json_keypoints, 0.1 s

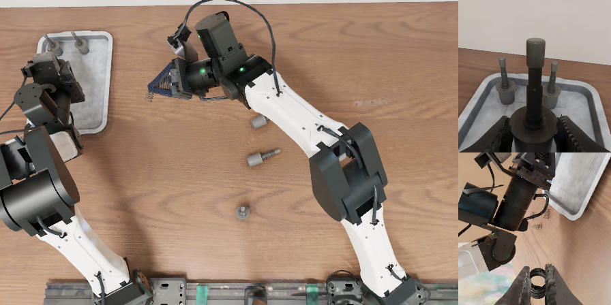R 409 208 184, -4 92 -38, 31 -35 -88, 13. L 508 459 102, 96 17 -24, 18 -98 1, 26. Camera 28 39 888, 32 2 -95, 0 -100 -2
{"right": {"points": [414.3, 97.4, 229.5, 404.0, 214.0, 198.2, 414.3, 202.4, 169.0]}, "left": {"points": [393.0, 438.3, 131.3, 511.6, 436.1, 102.5, 503.6, 481.0, 102.2]}}

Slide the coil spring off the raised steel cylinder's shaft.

{"right": {"points": [422.6, 112.4, 226.7, 416.7, 226.9, 189.9, 422.0, 219.7, 172.0]}, "left": {"points": [440.1, 461.7, 110.3, 554.5, 487.0, 82.5, 548.6, 506.1, 82.5]}}
